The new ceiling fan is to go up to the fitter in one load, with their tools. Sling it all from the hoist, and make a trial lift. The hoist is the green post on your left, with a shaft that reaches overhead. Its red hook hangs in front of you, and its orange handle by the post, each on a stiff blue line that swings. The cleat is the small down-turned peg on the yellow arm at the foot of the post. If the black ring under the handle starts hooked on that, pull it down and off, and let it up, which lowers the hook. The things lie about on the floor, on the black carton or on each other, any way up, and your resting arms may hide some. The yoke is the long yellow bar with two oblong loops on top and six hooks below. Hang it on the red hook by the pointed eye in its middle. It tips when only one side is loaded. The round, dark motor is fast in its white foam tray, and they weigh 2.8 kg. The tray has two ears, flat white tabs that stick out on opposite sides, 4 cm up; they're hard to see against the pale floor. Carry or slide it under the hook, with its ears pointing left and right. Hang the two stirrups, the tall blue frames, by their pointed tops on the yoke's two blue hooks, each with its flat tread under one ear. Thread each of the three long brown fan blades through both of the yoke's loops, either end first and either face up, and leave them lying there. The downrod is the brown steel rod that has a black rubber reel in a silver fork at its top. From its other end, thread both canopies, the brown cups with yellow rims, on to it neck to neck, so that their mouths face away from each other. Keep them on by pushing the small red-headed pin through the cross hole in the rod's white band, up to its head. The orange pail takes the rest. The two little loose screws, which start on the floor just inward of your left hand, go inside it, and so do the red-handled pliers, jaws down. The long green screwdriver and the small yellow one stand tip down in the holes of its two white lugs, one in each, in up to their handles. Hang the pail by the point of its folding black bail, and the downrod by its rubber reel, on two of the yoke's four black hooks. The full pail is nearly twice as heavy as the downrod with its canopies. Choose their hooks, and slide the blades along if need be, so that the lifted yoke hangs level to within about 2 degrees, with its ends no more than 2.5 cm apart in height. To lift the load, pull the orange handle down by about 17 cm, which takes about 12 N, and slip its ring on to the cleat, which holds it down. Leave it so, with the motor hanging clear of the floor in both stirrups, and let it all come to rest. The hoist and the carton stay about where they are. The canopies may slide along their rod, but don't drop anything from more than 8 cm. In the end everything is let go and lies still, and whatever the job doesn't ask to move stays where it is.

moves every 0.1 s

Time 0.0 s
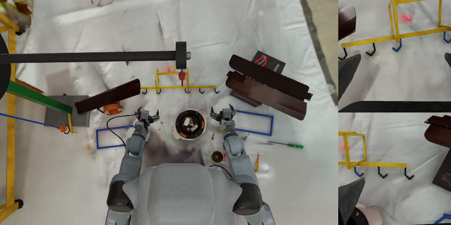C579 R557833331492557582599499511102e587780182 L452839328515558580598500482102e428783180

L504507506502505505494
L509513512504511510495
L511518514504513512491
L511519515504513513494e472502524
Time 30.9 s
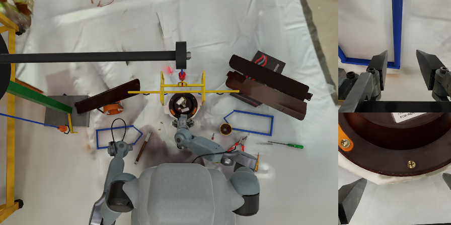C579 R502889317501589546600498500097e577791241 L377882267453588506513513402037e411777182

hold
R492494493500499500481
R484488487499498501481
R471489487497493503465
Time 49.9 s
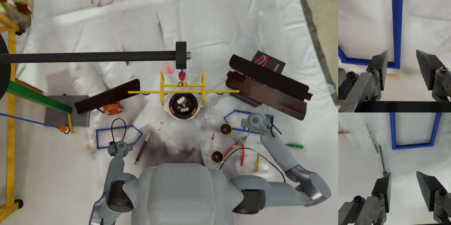C579 R624844294547588501514491599035e631751218 L377882267453588506513513402037e411777182

R502498498499502497500e495510500
R500499500499502497500e494511501
R499499500499502498500e494511501
R499499500499502498500e494511501
R499499500499502498500e493512501
R500515500500500500500
R500530500
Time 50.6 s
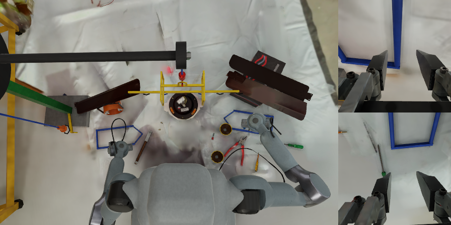C579 R624847295547588502514490599035e630753218 L377882267453588506513513402037e411777182

R499534497
R500533498
R500535500e479529494
R500533499e478529492
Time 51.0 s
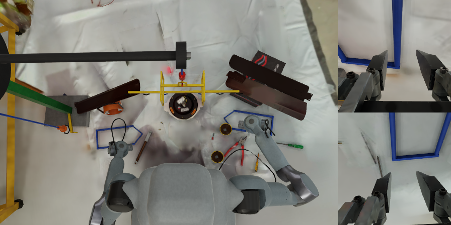C579 R624859295547588502513490599035e624761217 L377882267453588506513513402037e411777182

R500534497
R502533499
R501531498
R501519499e482518494
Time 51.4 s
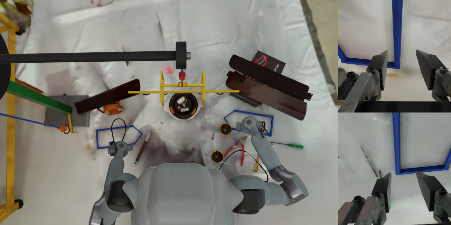C579 R624873295547588502514491599035e617770216 L377882267453588506513513402037e411777182

R501516500e481518493
R499517498
R501517498
R501513499
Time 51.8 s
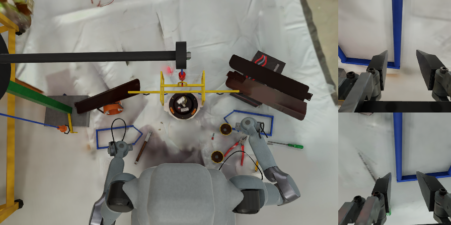C579 R624879294547588501514491599035e612775214 L377882267453588506513513402037e411777182

R500511500e484513495
R499509500e482514494
R498510497
R501508498
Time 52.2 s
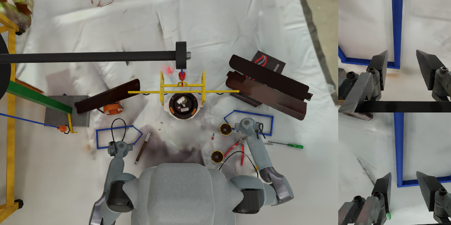C579 R623882294547588501514491599035e607779213 L377882267453588506513513402037e411777182

R500508500
R500506501e488509497
R500504501e489508497
R499503498
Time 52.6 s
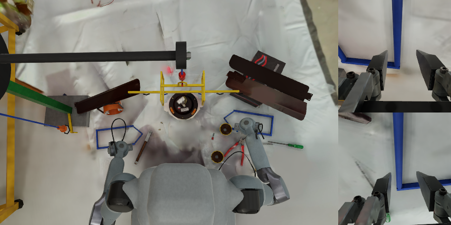C579 R623884295547588502514491599035e604781213 L377882267453588506513513402037e411777182

hold
hold
hold
R500500500e500500500
Re500500500
Re500500500
Re500500500
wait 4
R502508500
R504515499500501499500
R504517497
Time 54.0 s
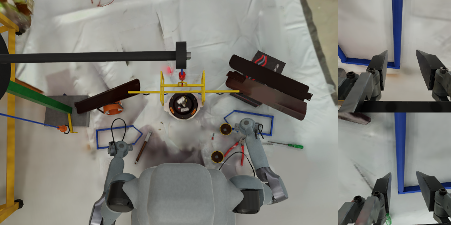C579 R624887294547588501515491599035e602782213 L377882267453588506513513402037e411777182

R502511498e486509500
R503508499499501499500e486509499
R503509498
R504507499
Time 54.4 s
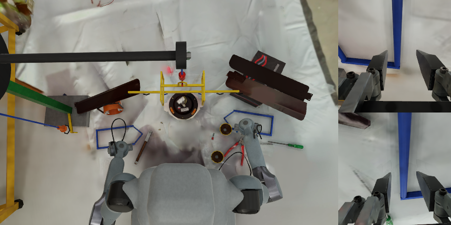C579 R625891294548588500515492598035e598785214 L377882267453588506513513402037e411777182

R503505500500500500493
R503506501500500500493
R502505500500500500495e490505499
R502505501500500500495e489506498
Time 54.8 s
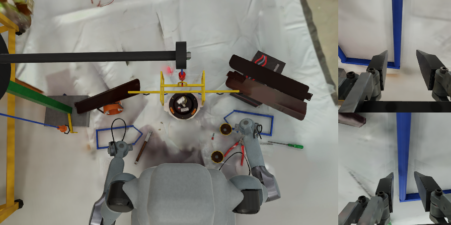C579 R627893294549587500515492599029e596786214 L377882267453588506513513402037e411777182

R502506499
R504504499
R502501501500500500475
R500500501501500500475
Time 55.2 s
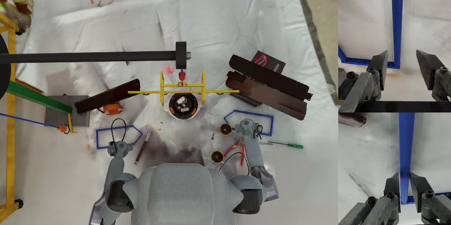C579 R627894293549587499515492599015e595786214 L377882267453588506513513402037e411777182

R500500501501500500485
R500500500500500500488
R499500500500500500488
R499500500500500500488
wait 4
R504491507
R507482513
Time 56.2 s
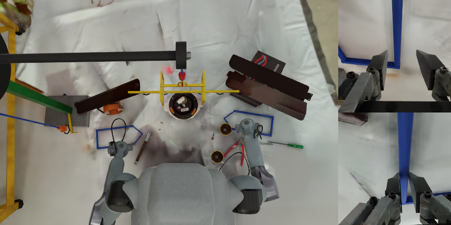C579 R627894293548588499515493599013e595786214 L377882267453588506513513402037e411777182

R504472513502500503490
R497467506502500505490
R490466499502499510490
R483467499503499515490
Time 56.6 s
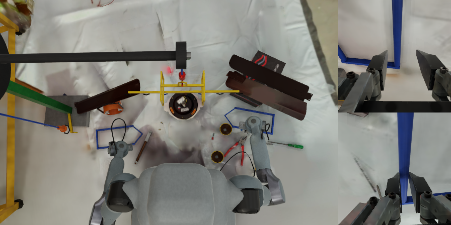C579 R624881295537593501516493598013e601782210 L377882267453588506513513402037e411777182

R484466499504499516490
R482467499504499517490
R482468497503499517490
R482469498504499517490e521480486
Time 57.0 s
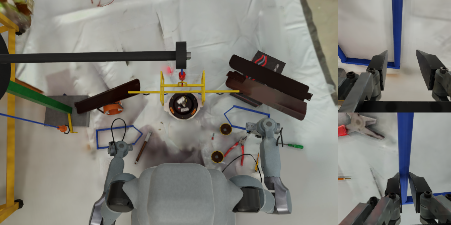C579 R616870294515599505517493598013e605778203 L377882267453588506513513402037e411777182

R480473501504499517490e523479490
R481477503503498515490
R476484507502497515490
R474488510502496515490e513490506
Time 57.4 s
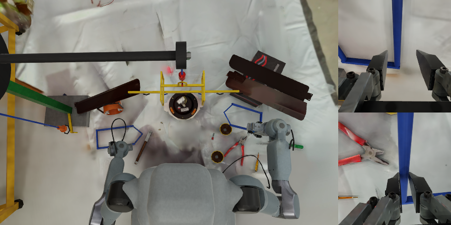C579 R604860296487599510516492598013e610773200 L377882267453588506513513402037e411777182

R472495515502496513490e515490512
R474501516502496510490
R479503511501497508490
R481506514501497507490e507497516
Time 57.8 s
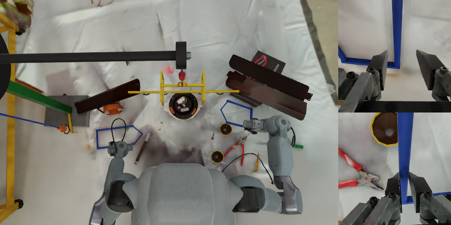C579 R595860300474596511512492599013e613772204 L377882267453588506513513402037e411777182

R477510518501496507490e508497522
R476512518501495506490
R473511518501496508490
R471509520501497509490
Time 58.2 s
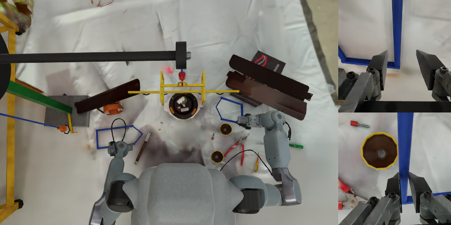C579 R584864308463592511507491599013e613773213 L377882267453588506513513402037e411777182

R473508518501497508490e497504524
R472506517500497509490e499502524
R472506516499497510490
R475504514500499509490
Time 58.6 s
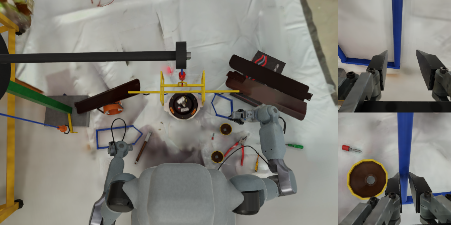C579 R571866316449585510504491600013e610776223 L377882267453588506513513402037e411777182

R474502511499500510490
R469499511498500513490e494503520
R475498511499500511490e498499518
R479497508499500509490
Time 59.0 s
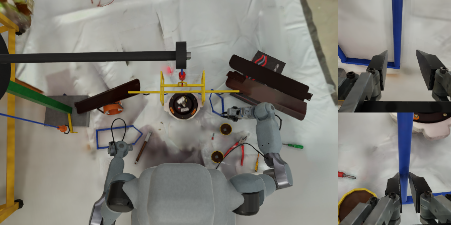C579 R560866320436576508505493600013e607778230 L377882267453588506513513402037e411777182

R476495507498501511490
R474494506498501511490
R488497504499501506490e502497508
R491497504499501505490e505495508
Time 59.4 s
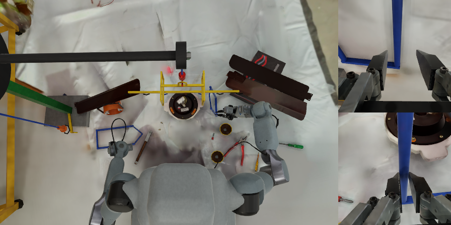C579 R551863322427568508506495600013e605780233 L377882267453588506513513402037e411777182

R491498503499500505490
R488497503499501506490
R490498503499501505490
R493498503500500504490e504496507
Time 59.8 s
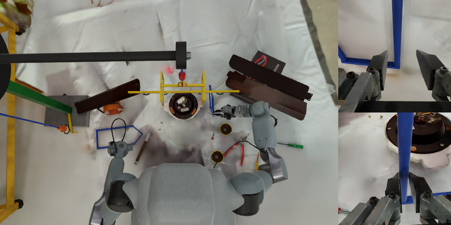C579 R547863322422563507507498600013e604780236 L377882267453588506513513402037e411777182

R493497504500501503490e506494507
R496499502500500502490
R494498502500500503490
R494497503500501503490
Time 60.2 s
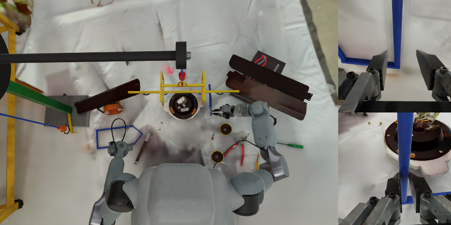C579 R544862323419559508508498600013e605779238 L377882267453588506513513402037e411777182

R497498502
Re504496504
Re504496504
hold
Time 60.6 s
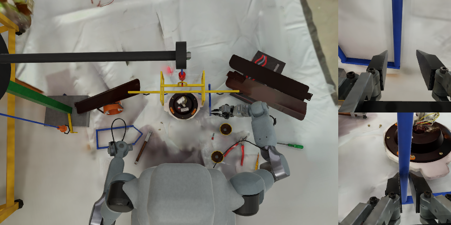C579 R544862323419558508508498600013e605778238 L377882267453588506513513402037e411777182

R500499502
R500499502
R501499502
R501499502
R500499502
R500499502
R501499502
R501499502
R501499502
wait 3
R492499499
R484498498500499501490
R480499496500499499490
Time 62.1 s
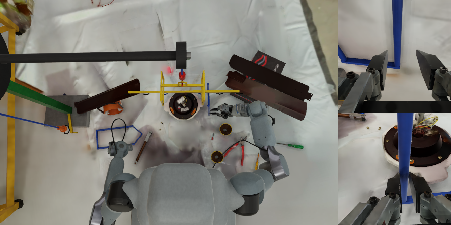C579 R541861324419558508509498600013e605779238 L377882267453588506513513402037e411777182

R481501496500499496490
R487506497500499497490e502499501
R493512498e499500505
R497516498
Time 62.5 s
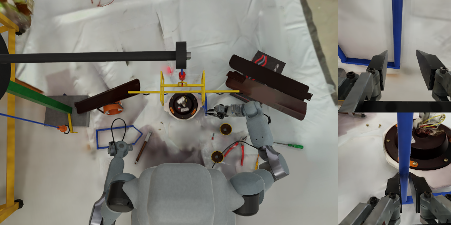C579 R536863324421560508508497600013e605779239 L377882267453588506513513402037e411777182

R496516498500500501490
R489510498500500504490
R487506499499500506490
R487503499499500506490
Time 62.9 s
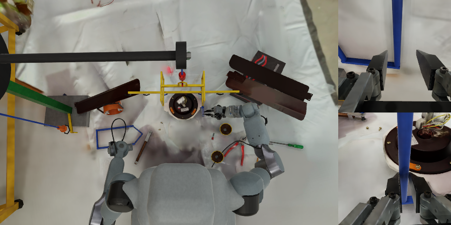C579 R532867323417555508508497600013e600781241 L377882267453588506513513402037e411777182

R493503499
R495503498499500502490
R493502499499500503490
R492502499500500503490
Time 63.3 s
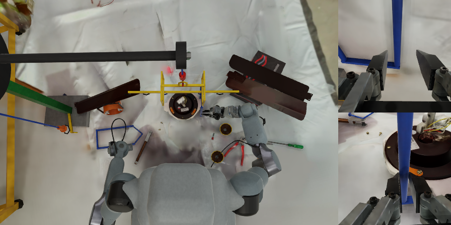C579 R529868323415552508508498600013e597782243 L377882267453588506513513402037e411777182

R493502499500500503490
R493502499499500503490
R493502499499500503490e498499506
R496501499e501498504
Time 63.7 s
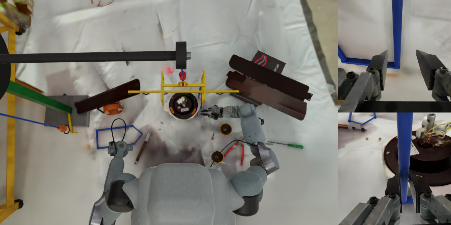C579 R527868324413548508509499600013e596783244 L377882267453588506513513402037e411777182

R499502497
R499502497
R499502497
R499501497
R499501497
R499501497
R499501497
R499501497
R499501497
R499501498
R499501498
R499501498
R499501498
R499501498
R499501498
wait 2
R499500499500500500523
R500500499500500500523
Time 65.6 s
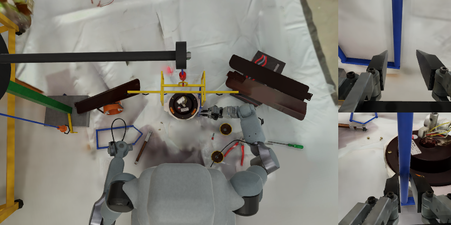C579 R526869323413548507508499600022e596783245 L377882267453588506513513402037e411777182

R500500501500500500519
R502499504501501500506
R502499505
R502498505
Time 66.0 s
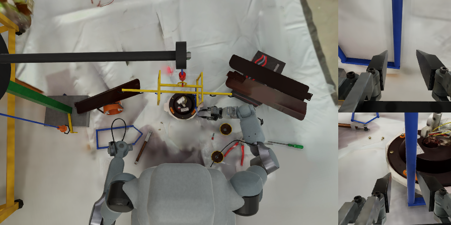C579 R526869322413548507507499600035e596783245 L377882267453588506513513402037e411777182

R502498504
R503498504
R503499505
R503499505
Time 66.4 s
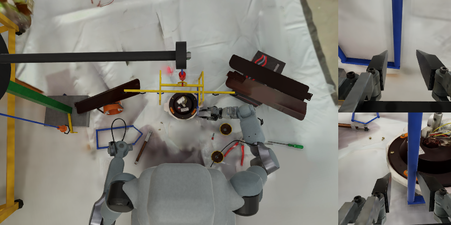C579 R526869322412548507507499600035e596783244 L377882267453588506513513402037e411777182

R503499505
R503499505
R503499505
R502499504
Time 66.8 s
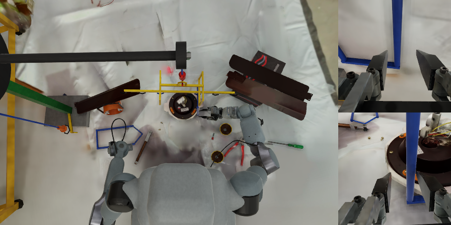C579 R526869322413548507508499600035e596783244 L377882267453588506513513402037e411777182

R502499503
R501499502
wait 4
R513488501
R525477500
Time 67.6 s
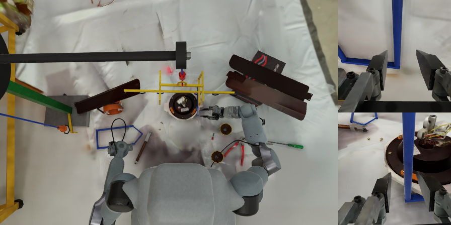C579 R530866323413548508508499600035e599781243 L377882267453588506513513402037e411777182

R533476499502501498500
R531479496503502497500
R532484495506504495500
R533489495510506493500
